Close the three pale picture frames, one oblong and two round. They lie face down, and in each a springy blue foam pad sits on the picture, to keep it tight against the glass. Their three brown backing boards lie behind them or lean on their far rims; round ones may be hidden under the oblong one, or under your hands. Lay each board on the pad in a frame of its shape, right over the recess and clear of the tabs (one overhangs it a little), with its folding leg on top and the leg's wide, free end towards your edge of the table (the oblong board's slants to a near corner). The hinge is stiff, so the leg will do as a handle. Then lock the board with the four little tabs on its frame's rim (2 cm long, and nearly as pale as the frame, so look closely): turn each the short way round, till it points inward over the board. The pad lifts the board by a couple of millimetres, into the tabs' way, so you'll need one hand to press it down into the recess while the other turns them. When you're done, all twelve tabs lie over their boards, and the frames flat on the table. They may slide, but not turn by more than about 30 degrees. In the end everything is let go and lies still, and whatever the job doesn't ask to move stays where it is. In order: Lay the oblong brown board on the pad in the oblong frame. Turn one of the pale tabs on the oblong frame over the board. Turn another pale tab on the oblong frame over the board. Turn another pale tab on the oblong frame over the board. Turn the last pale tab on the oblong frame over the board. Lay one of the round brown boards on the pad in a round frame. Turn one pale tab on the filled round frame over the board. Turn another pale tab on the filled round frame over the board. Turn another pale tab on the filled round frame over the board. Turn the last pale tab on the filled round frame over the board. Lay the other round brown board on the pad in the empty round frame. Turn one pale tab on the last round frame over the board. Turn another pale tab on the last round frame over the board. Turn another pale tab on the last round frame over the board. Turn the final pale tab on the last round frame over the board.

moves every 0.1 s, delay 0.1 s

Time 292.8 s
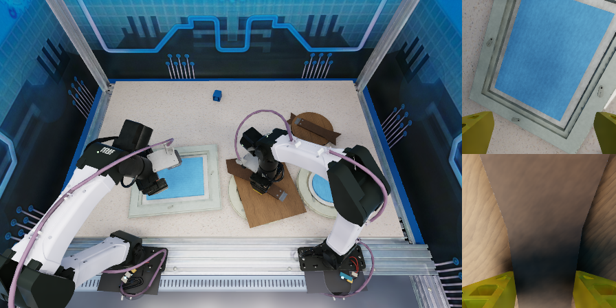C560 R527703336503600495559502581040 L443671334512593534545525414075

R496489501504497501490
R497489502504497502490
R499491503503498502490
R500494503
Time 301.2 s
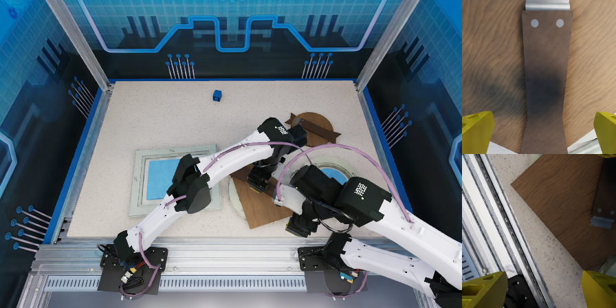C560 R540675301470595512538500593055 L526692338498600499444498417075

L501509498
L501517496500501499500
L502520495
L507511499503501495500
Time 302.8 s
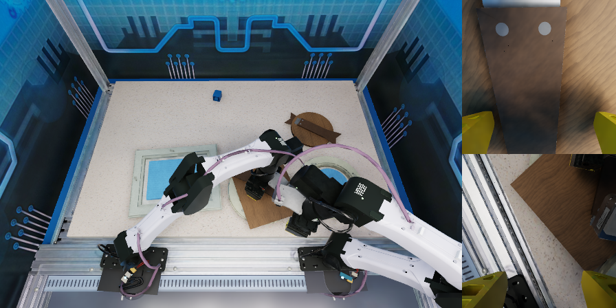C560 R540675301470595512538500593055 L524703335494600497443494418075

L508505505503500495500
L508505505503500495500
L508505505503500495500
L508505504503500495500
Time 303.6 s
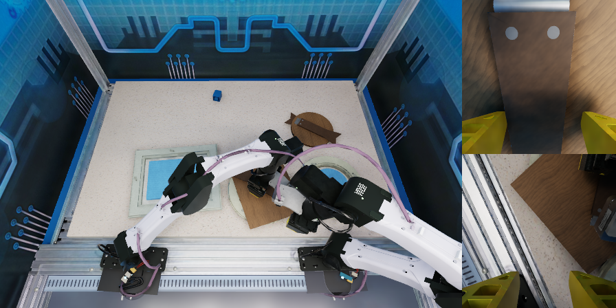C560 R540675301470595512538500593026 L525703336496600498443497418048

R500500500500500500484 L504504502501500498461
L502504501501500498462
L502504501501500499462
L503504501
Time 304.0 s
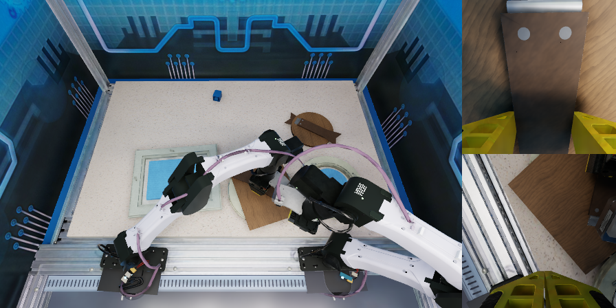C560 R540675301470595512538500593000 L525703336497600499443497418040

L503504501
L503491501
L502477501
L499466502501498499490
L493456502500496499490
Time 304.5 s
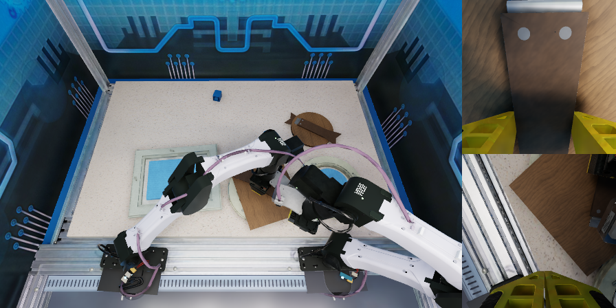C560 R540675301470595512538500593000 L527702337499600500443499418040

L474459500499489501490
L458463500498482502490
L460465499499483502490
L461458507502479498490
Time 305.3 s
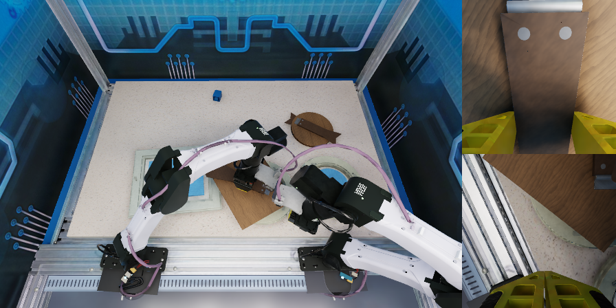C560 R540675301470595512538500593000 L509692336495600496465495406040

L468474509504478496490
L467475511504476495490
L465478510505475495490
L470480507504479496490
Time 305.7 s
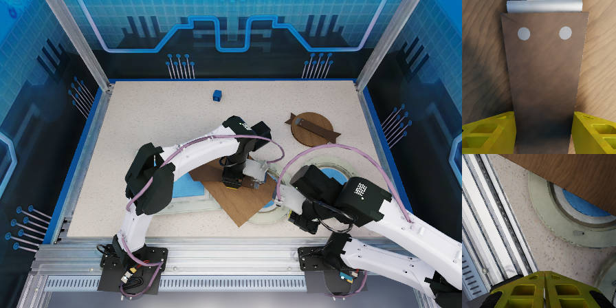C560 R540675301470595512538500593000 L499691337494600496482495402040

L468480509505477496490
L467483510506475495490
L471484508505479496490
R486500507501501501500 L470483510505479496490
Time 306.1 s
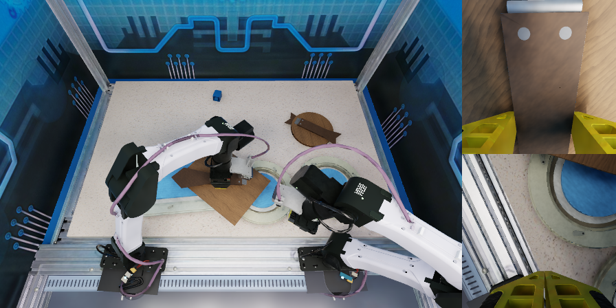C560 R540675301470595512538500593000 L486692337494600494503495400040

R472500513502502503500 L472484511506478495490
R467498516503502505500 L471486508505479496490
R459497523504504507500 L468485509505477497490
R453493526506505510500 L467486510505477496490
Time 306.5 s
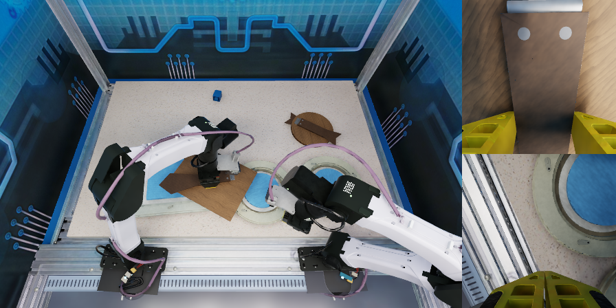C560 R536677302471595510537501593000 L479692338495600495518496402040

R455490525507505510500 L470486508505479497490
R451487527508505512500 L467487508505478497490
R449485529508505513500 L468487508505477497490
R452484528507505512500 L470488508505479497490
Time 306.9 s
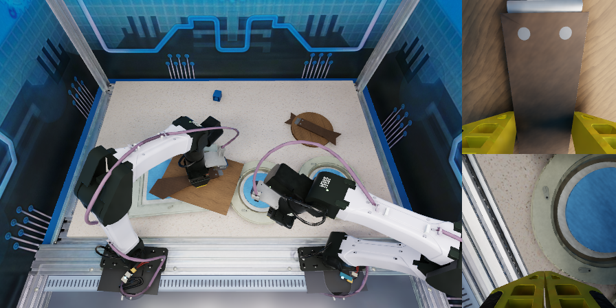C560 R524679307468594513539500592000 L468694339496600495538496408040

R450485528507505512500 L468488508505478497490
R448485529508505512500 L467489508505477497490
R451485526507504512500 L469489507505479498490
R449486528507505512500 L472491507505481498490
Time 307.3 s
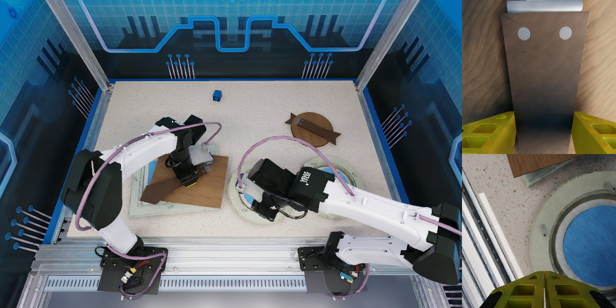C560 R514679312464592516541500591000 L458695340497600494553497415040

R448485529507505513500 L476495507505484498490
R451485527507504512500 L479495507505486498490
R449485527507504513500 L484499508505490498490
R450484526507504512500 L490500508506493498490
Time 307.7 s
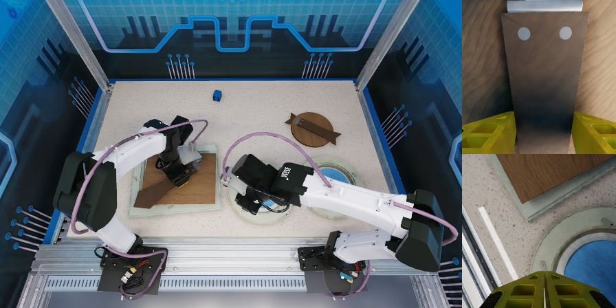C560 R503679317460589520544500590000 L451698341498600494564497423040

R451485526507504512500 L492501508506495498490
R462486521506504510500 L494496508506495498490
R467486519505503510500 L495494509506496498490
R469486518505503509500 L496492508505496499490
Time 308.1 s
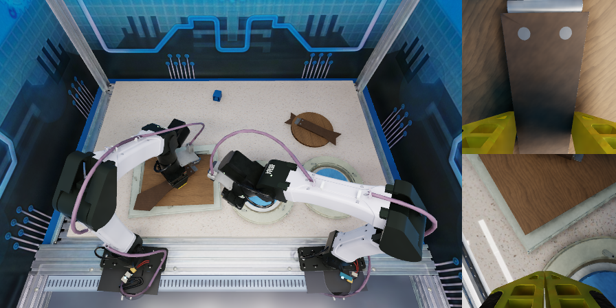C560 R494679321456587523545499589000 L449701341498600495566497425040

R468486518505503509500 L496493507504496499490
R470487517505503508500 L496492506504496499490
R473487516504503508500 L495493505503496499490
R475487515504502508500 L495493505503496499490
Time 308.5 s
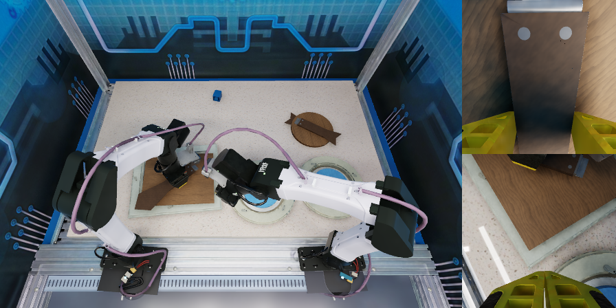C560 R488679323454585525546500589000 L450702342499600496566498425040

R476488515504502508500 L495493505503496499490
R476489514504502507500 L496494505503497500490
R476488514504502507500 L495494504503497500490
R478488513504502507500 L495493504502497500490
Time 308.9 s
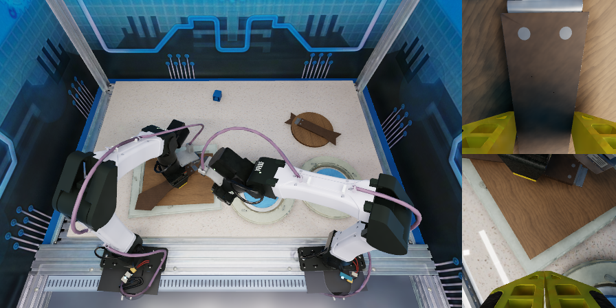C560 R486679325453584525547500588000 L450703342499600497566498425040

R481488512504502507500 L495493504502497500490
R483488511504502506500 L496492504502497500490
R484489510504502506500 L496492504502497500490
R485489510504502506500 L495492504502497500490
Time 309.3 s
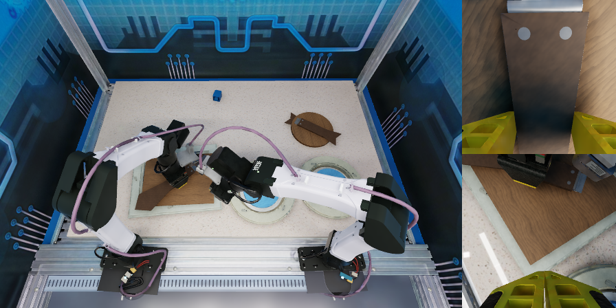C560 R485678325452584526547500588000 L449703342499600497566498425040

R485489510503502506500 L496492504502497500490
R487491509503501505500 L497492504502497500490
R491493506502501503500 L499492503
R496497504 L500492502
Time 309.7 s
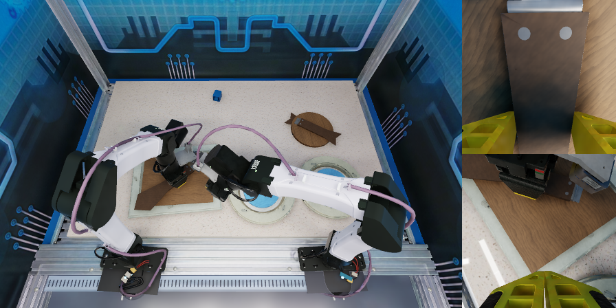C560 R482676327449581528548500588000 L448703342499600497567498426040

L500493502
L500495502
L499497501
hold
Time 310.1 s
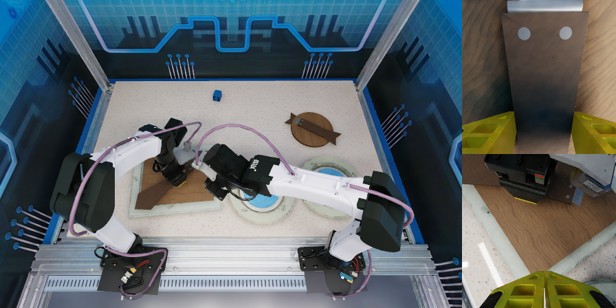C560 R481676328448580529548499587000 L449701343500600499568499427040

hold
hold
hold
hold
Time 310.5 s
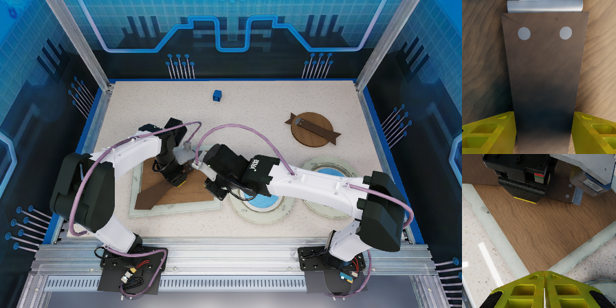C560 R481676328448580529548499587000 L449701343500600498568499427040

hold
L498502501
L497505502
L495507502
L497508501
L498509501
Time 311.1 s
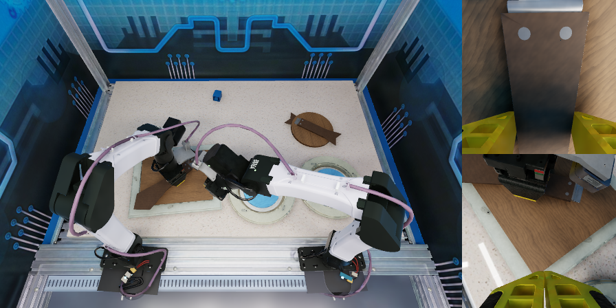C560 R481676328448580529548499587000 L447701343500600498569499428040

L500511500
L500512500
L500512500
L500512500
L500512499
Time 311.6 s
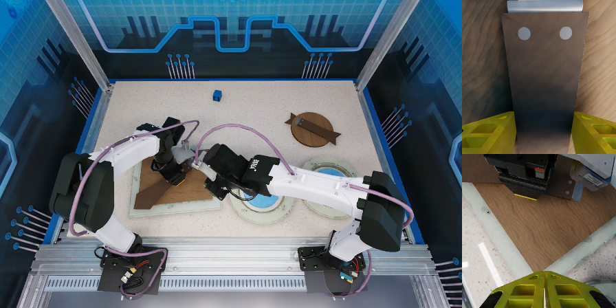C560 R481676328448580529548499587000 L447701343500600499570499428040

L500512499
L500511498
L500509499
L500506500
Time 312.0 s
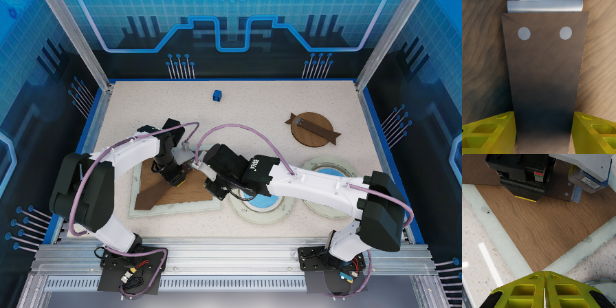C560 R481676328448580529548499587000 L447703343500600499569499428040

L500505499
L500503499
L499502498
L499502498
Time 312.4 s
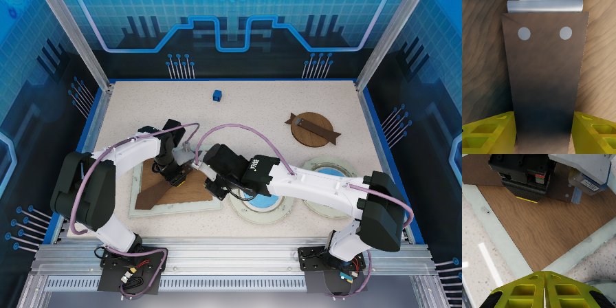C560 R481676328448581529548499587000 L447704344500600499568499427040

L499502498
L499502498
L499502498
L499502498
L499502498
L499501498
L499501498
L499501498
L499501498
L499501498
L499501498
L499501498499501500514
L499501498499501500511
L497501499499501500510
L495499502
L493499503
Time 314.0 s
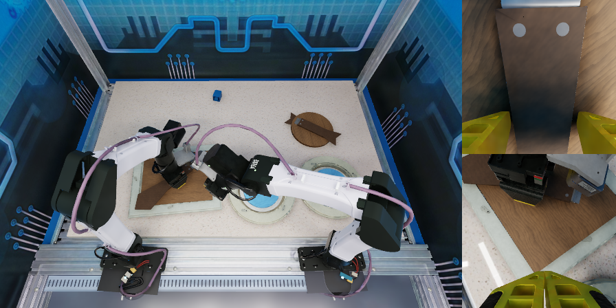C560 R481676328448581529548499587000 L447704343500600498567499426050

L491498503
L490499504
L489498504
L489498504
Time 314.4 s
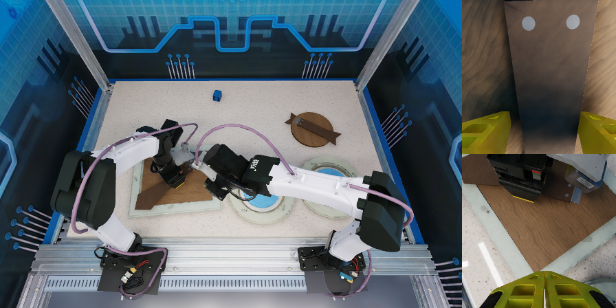C560 R481676328448581529548499587000 L446704344501600498567498426050

L488498504
L488498505
L489498505
L491498504
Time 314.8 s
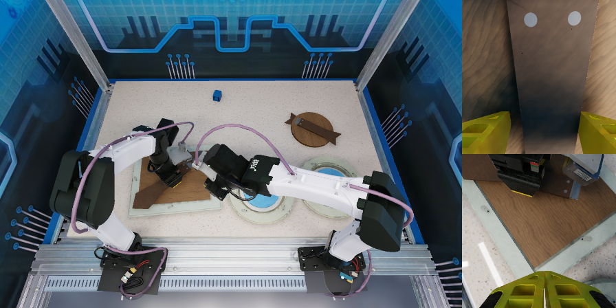C560 R481676328448581529548499587000 L443705344501600498567497426050

L493498504
L494498504
L494498504
L494498503
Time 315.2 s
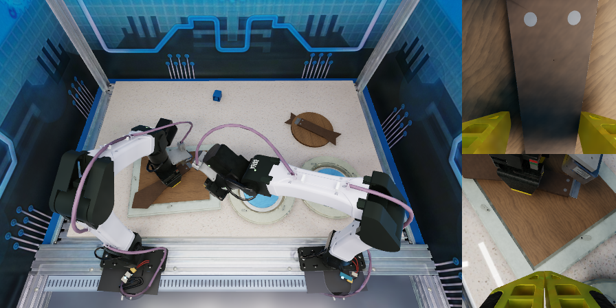C560 R481676328448581529548499587000 L443705344501600497567497426050

L494498503
L495498503
L496498503
L497498502
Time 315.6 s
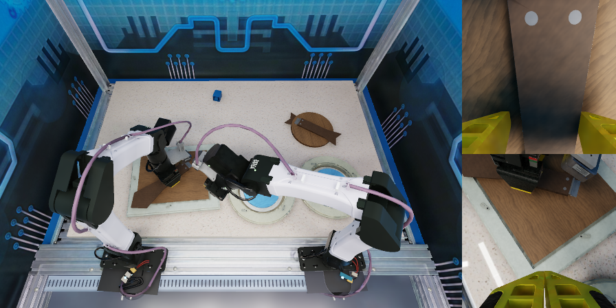C560 R481676328448581529548499587000 L442705345502600497567497426050

L498498502
L498498502
R493511506502500504500 L498485502
R485522513504500507500 L498472502
R480530517505500510500 L498462502
R477536520507500512500 L488466501502495500500
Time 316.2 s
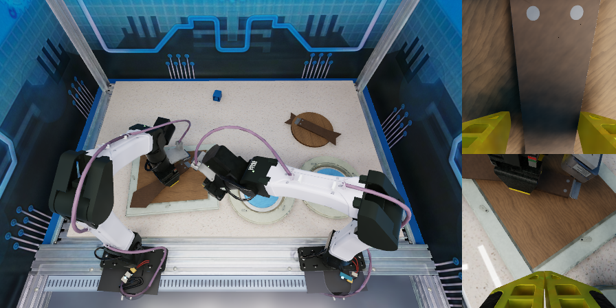C560 R479679329447579530549499587000 L440703345499600496568498427050

R474532523508500515500 L479474499503491498500
R472524524509499517500 L474482494502489497500
R470521524510499518500 L472489493501489497500
R470520524510498518500 L471495490501489496500
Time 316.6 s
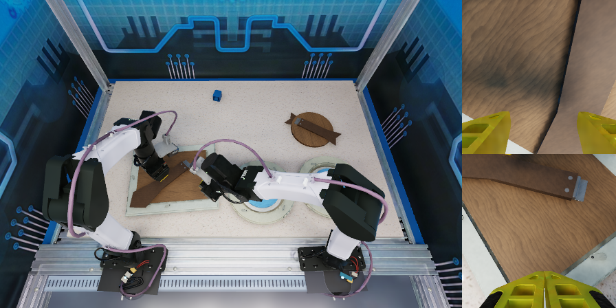C560 R473693334442574534550499587000 L431698347497600499576502435050

R471520523510498518500 L470498489500489496500
R479513516508498515500 L469499492502488496500
R488505510506498512500 L470498496504488496500
R493499504505498509500 L471499498505489496500
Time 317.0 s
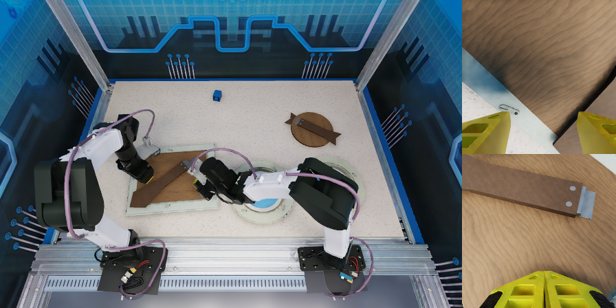C560 R467702340435566538550499587000 L417700343497600494586500449050

R495500503504498507500 L485496503506472497500
R499508501502499505500 L498494507507455498500
R506520497500499500500 L508493509507439498500
R511527494497499496500 L510493509507430498500
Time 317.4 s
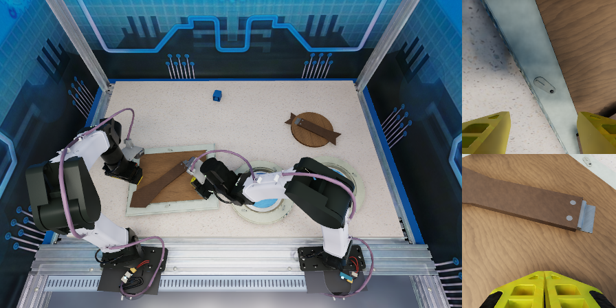C560 R465702341432562539549499587000 L408701340497600493597501477050

R510521495498499497500 L511493509507446498500
R512523494497499496500 L511498509507465497500
R514529492496499493500 L511501509507481497500
R517533491495499492500 L511504509506490496500
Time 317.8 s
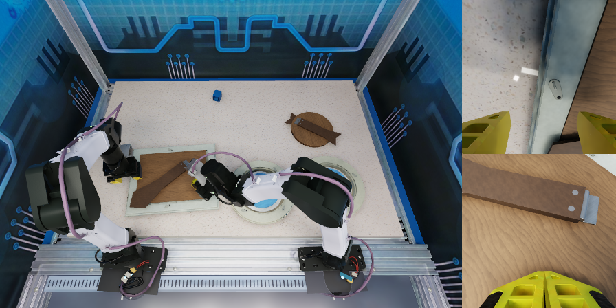C560 R465704341433563539549499587000 L408701340498600494597504524050

R517534491495499492500 L511502509506494496500
R517533491495499492500 L511503510506496496500
R517532491495499492500 L511505509505497496500
R517532491495499492500 L511505508505498496500
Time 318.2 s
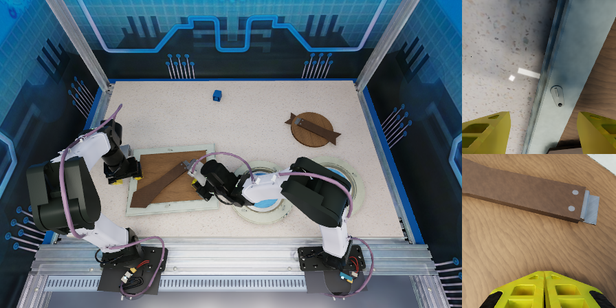C560 R465705341433563539549499587000 L408703341497600495596504529050

R517532491495499492500 L511505508505498496500
R517532491495499492500 L511505508504499496500
R517532491495499492500 L511505508504499496500
R517531491495499492500 L511505509504499496500
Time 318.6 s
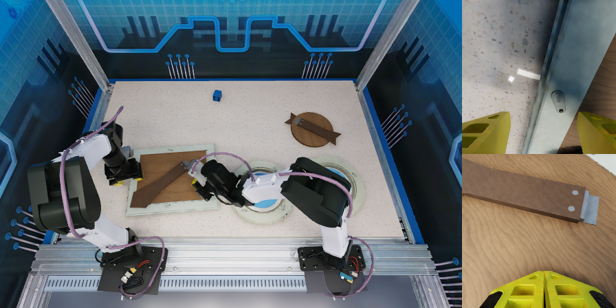C560 R465705341432562539549499587000 L408704341497600496595504530050

R517531491494499491500 L511506508504499496500
R517531491494499491500 L511507508504499496500
R517531491494499491500 L511507507503499496500
R517531491494499491500 L511507507503499496500
R517531491495499491500 L511507506503499496500
R517531491495499491500 L511507506503499496500
R517531491495499491500 L511507506503499496500
R517531491494499491500 L511507506503499496500
R517531491495499491500 L511507506503499496500
R517531491495499491500 L511507506503499496500
R517531491495499491500 L513507509503499496460
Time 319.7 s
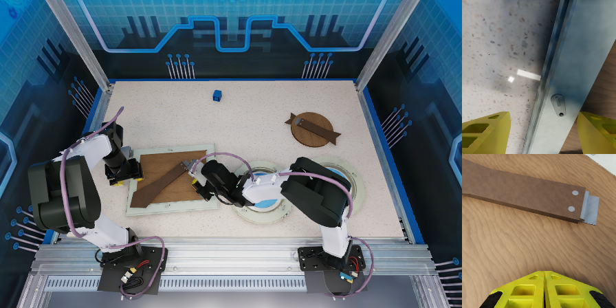C560 R465705341432562539549499587000 L408705341497600496595504530050

R517531491495499491500 L515507511503499496460
R517531491494499491500 L510506511502498499478
R517530492495499491500 L508505510502497499500
R517530491495499491500 L508504509
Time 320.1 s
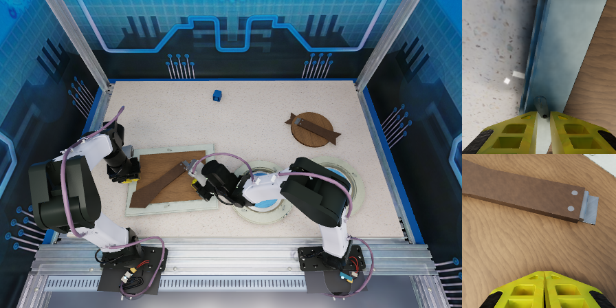C560 R465705341431561539549500587000 L410705342500600497595500530009

R517530491495500491500 L507504507501520499500
R517530492494500490500 L507504507501542499500
R517530492494500490500 L508504507501561499500
R517530491494500490500 L508504507501571499500
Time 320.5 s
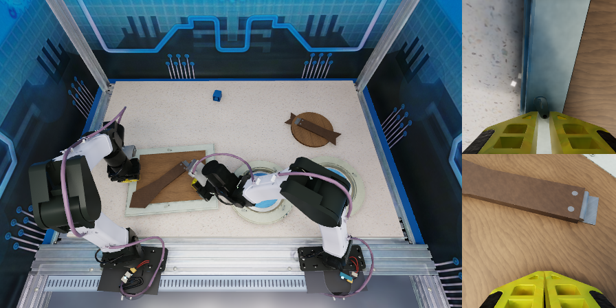C560 R465705341431561539549499587000 L410705342500600497600500505009

R517530492494500490500 L509504507501577498500
R517530491494500490500 L510505507501579498500
R517530492494500490500 L511505507501581497500
R517530492494500490500 L512505506501582497500
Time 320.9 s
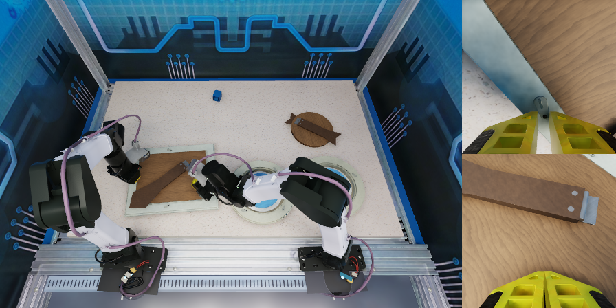C560 R465705341431561539549499587000 L409705342498600497579500439009

R517530492494500490500 L513505506501582496500
R517530492494500490500 L513505505501582496500
R517530491494500490500 L514505505501561496500
R517530492494500490500 L514505504501539496500
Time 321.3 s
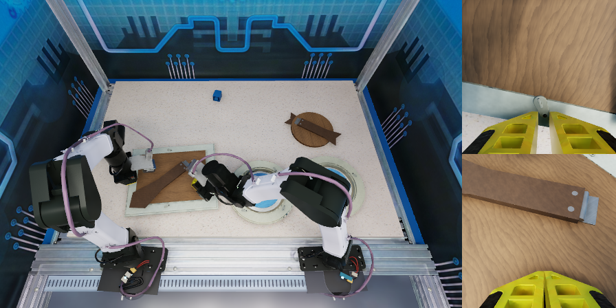C560 R465705341431561539549499587000 L409705343497600498527499404009

R517530492494500490500 L514505503501522496500
R517530492494500490500 L515505503501513496500
R517530492494500490500 L515505503501509496500
R517530492494500490500 L515505503501506496500
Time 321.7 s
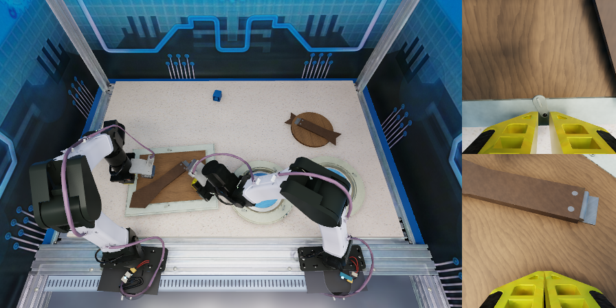C560 R465705341431561539549499587000 L409705343496600498506499400008

R517530492494500490500 L515505503501505495500
R517530492494500490500 L515505503501504495500
R517530491494500490500 L514505503501504495500
R517530492494500490500 L514505503501503495500
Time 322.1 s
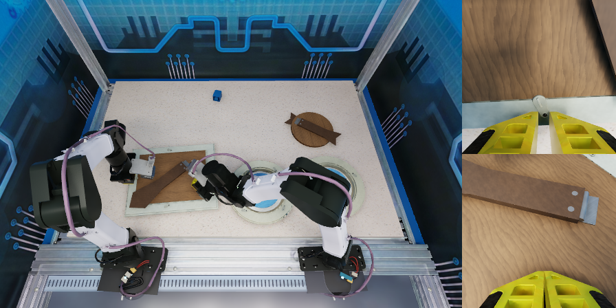C560 R465705341431561539549499587000 L409705343495600498503498400008

R517530492494500490500 L514505502501518495500
R517530491494500490500 L514505503500533495500
R517530492494500490500 L514505502500530495500
R517530492494500490500 L514505502500521495500
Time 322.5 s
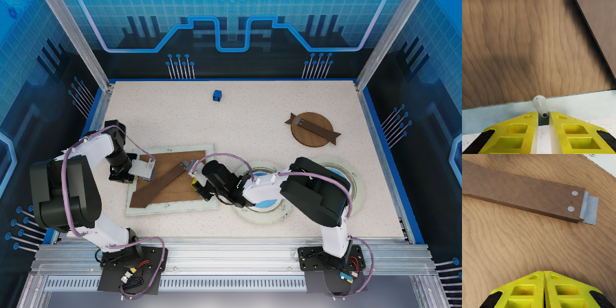C560 R465705341431561539549499587000 L409705344495600499489498401008

R517530492494500490500 L514505502501512495500
R517530491494500490500 L514505502501507495500
R517530491494500490500 L514505502501505495500
R517530492494500490500 L514505501501504495500
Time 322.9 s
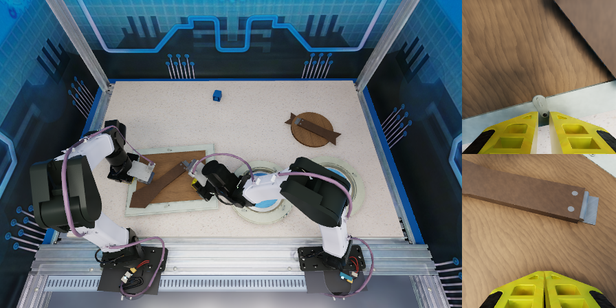C560 R465705341431561539549499587000 L409705344495600499478498402008

R517530492494500490500 L513505501501504495500
R517530491494500490500 L514505501501503495500
R517530492494500490500 L514487502501503495520
R517530492494500490500 L514470502501502495520
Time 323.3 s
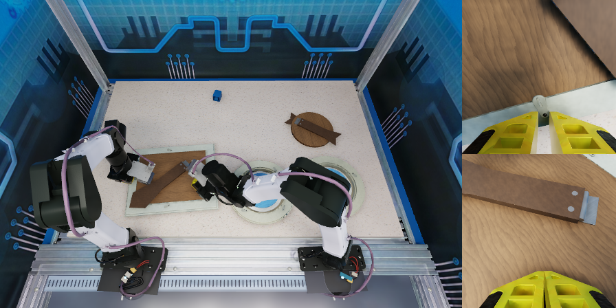C560 R465705341431561539549499587000 L409705343495600498477497403013

R517530492494500490500 L524469515502500494512
R517530492494500490500 L534469527503498494500
R517530492494500490500 L537477525502496494500
R517530491494500490500 L540489522499493494500
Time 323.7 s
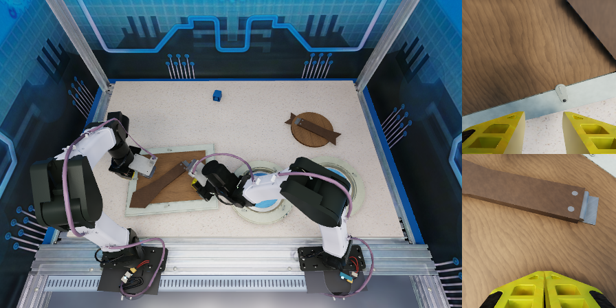C560 R465705341431561539549499587000 L414698351494600502474501403028

R517530492494500490500 L540494521497490494500
R517530492494500490500 L541493525498489494500
R517530491494500490500 L542492529500488494500
R517530492494500490500 L542492529500488494500
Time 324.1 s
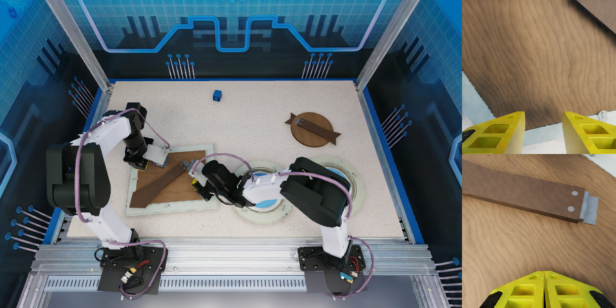C560 R465705341431561539549499587000 L422699358495600500479499402028

R517530491494500490500 L542492527499488494500
R517530492494500490500 L542493526499488494500
R517530491494500490500 L541492523498488494500
R517530492494500490500 L538492519498489494500
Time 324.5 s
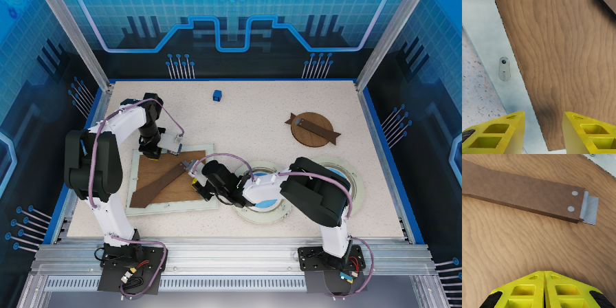C560 R465705341431561539549499587000 L432700369495600501486501401028

R517530492494500490500 L533492515498491494500
R517530491494500490500 L525496505497493495500
R517530491494500490500 L519499499497495495500
R517530492494500490500 L515502495497496495500
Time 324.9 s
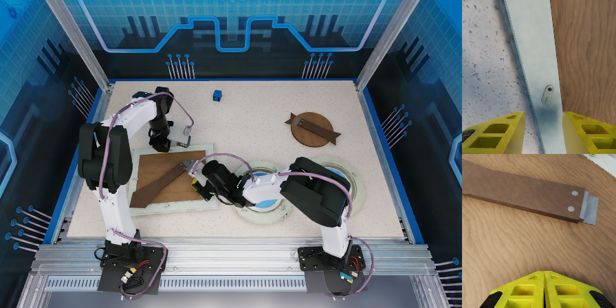C560 R465705341431561539549499587000 L437701375495600502492501400028

R517530492494500490500 L514503496498497495500
R517530492494500490500 L515504496498497495500
R517530491494500490500 L515506496498498495500
R517530491494500490500 L515507496498498495500
